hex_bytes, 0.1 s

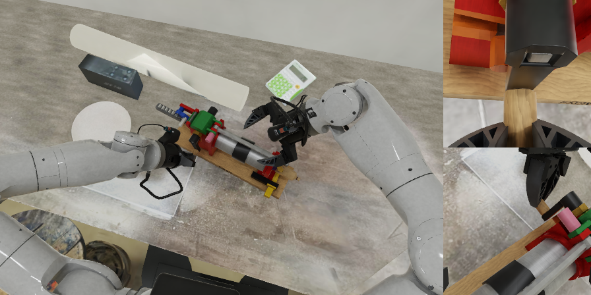R 93 727 322, -65 76 -1, -38 -31 87, 89. L -91 883 340, 50 81 29, 82 -34 -46, 18. Camera 965, 0 92 39, 100 0 0

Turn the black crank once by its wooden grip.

8008008008008008000107FF810800800800800FFF
